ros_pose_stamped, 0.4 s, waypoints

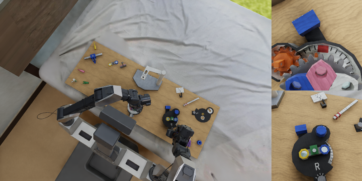R 259 -308 198, 40 10 -91, 25 -97 0, 28. L 282 -3 94, 2 0 -100, -38 -92 -1, 63. Camera 148 -81 1229, 20 11 -97, 49 -87 0
right_pose: {position: {x: 0.2593, y: -0.3079, z: 0.1983}, orientation: {x: -0.970, y: -0.121, z: -0.211, w: 0.027}}
right_gripper: {position: 0.0280}
left_pose: {position: {x: 0.2818, y: -0.0033, z: 0.0935}, orientation: {x: -0.981, y: 0.194, z: -0.007, w: 0.002}}
left_gripper: {position: 0.0627}

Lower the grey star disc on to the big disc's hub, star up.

right_pose: {position: {x: 0.2593, y: -0.3077, z: 0.1981}, orientation: {x: -0.970, y: -0.121, z: -0.211, w: 0.027}}
right_gripper: {position: 0.0266}
left_pose: {position: {x: 0.2799, y: -0.0014, z: 0.0752}, orientation: {x: -0.981, y: 0.196, z: 0.000, w: 0.003}}
left_gripper: {position: 0.0224}
